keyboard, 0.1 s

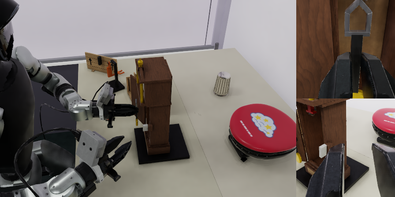R -59 459 414, 65 -1 76, 76 0 -65, 21. L -45 540 617, 100 0 -1, -1 2 -100, 7. Camera 679, 0 63 78, 100 1 0

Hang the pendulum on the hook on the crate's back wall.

L> a8 w12 x7
